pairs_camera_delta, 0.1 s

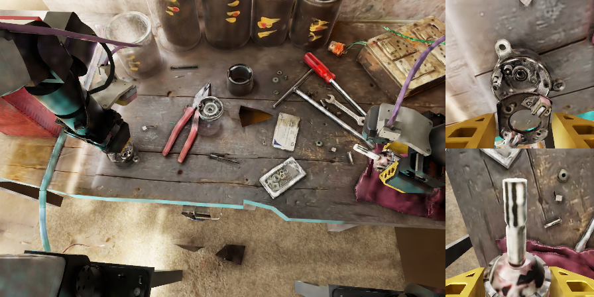R 268 23 439, -27 29 92, 34 -86 38, 40. L -217 -16 521, 5 39 92, 91 35 -20, 35. Camera 547, -5 -40 -92

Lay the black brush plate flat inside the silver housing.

R: position x=+0 y=+0 z=+0 rotation rx=+0.0 ry=-0.1 rz=+0.0 grip=-40 | L: position x=-3 y=+7 z=+4 rotation rx=-0.6 ry=-0.4 rz=-0.2 grip=-3
